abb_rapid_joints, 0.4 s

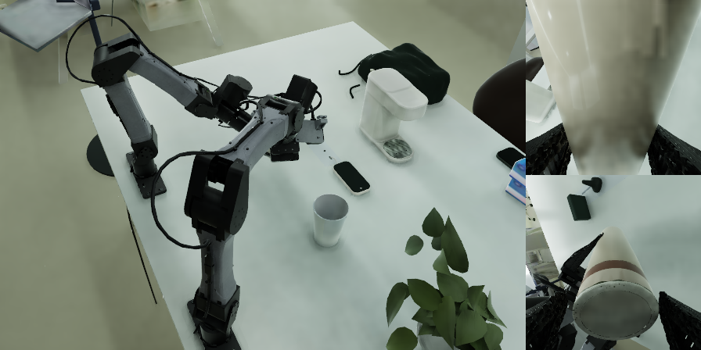R joints 37 96 91 -50 -20 62, 308 28 219, 22 60 -77, -25 -73 -64, 85. L joints -16 79 33 15 27 51, 340 102 121, 61 -65 -46, -78 -37 -51, 64. Camera -125 -767 999, 31 63 -71, 90 -43 0
T_ROB_R: MoveAbsJ [36.7,96.2,90.6,-49.7,-20.5,62.2], vmax, fine, tool0;
T_ROB_R: g_MoveTo 85.1;
T_ROB_L: MoveAbsJ [-15.7,79.0,33.3,14.7,26.7,50.6], vmax, fine, tool0;
T_ROB_L: g_MoveTo 63.7;

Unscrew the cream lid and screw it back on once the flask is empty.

T_ROB_R: MoveAbsJ [36.8,96.2,90.5,-49.1,-18.9,62.4], vmax, fine, tool0;
T_ROB_R: g_MoveTo 84.9;
T_ROB_L: MoveAbsJ [-15.8,78.6,33.2,14.9,26.6,50.5], vmax, fine, tool0;
T_ROB_L: g_MoveTo 22.5;
